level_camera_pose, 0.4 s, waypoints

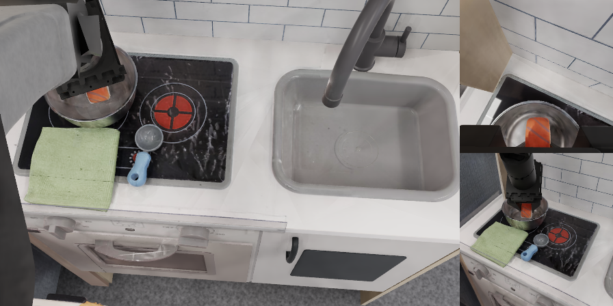R -175 572 349, -20 84 51, 94 0 35, 25. Camera 675, 0 91 40, 100 0 0
R456643337480584551594500535025

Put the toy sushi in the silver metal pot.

R456647336480584550593501536018
